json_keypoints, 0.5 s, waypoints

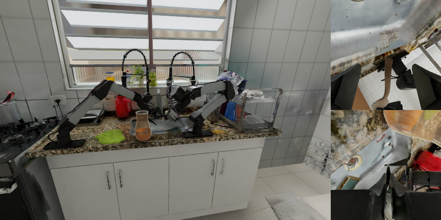R 44 -194 253, 16 67 -72, 17 71 69, 5. L 214 -164 182, -7 -65 -75, 47 -69 55, 86. Camera -793 -54 578, 94 -15 -30, -16 -99 0
{"right": {"points": [24.7, -274.2, 339.6, 41.9, -202.8, 243.8, 46.2, -184.9, 261.4]}, "left": {"points": [222.5, -85.1, 272.8, 239.2, -200.2, 211.9, 189.1, -127.1, 153.0]}}

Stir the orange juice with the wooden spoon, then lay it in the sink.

{"right": {"points": [24.9, -274.2, 340.4, 41.7, -200.5, 246.7, 45.0, -186.4, 260.5]}, "left": {"points": [223.0, -86.1, 273.0, 231.2, -187.0, 200.6, 200.2, -141.4, 163.8]}}
